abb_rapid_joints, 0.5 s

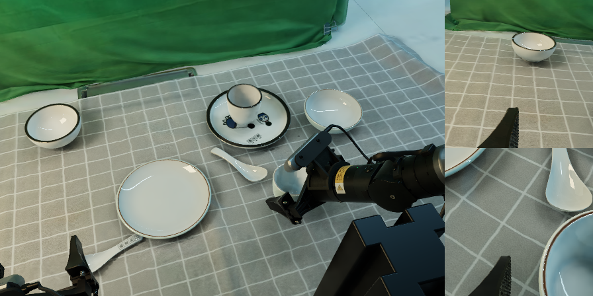R joints 33 88 -22 -8 -21 3, 270 -117 53, 58 39 -72, 56 -83 0, 99. L joints 5 -1 2 -14 15 7, 180 293 163, 98 0 -22, 2 -99 12, 99. Camera -92 109 661, 61 -16 -77, -26 -97 0
T_ROB_R: MoveAbsJ [33.2,88.1,-22.0,-7.7,-21.1,3.4], vmax, fine, tool0;
T_ROB_R: g_MoveTo 99.2;
T_ROB_L: MoveAbsJ [4.6,-0.8,1.7,-14.1,15.5,7.4], vmax, fine, tool0;
T_ROB_L: g_MoveTo 99.2;

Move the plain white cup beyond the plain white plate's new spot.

T_ROB_R: MoveAbsJ [33.1,85.3,-22.8,-7.7,-17.7,3.6], vmax, fine, tool0;
T_ROB_R: g_MoveTo 31.1;
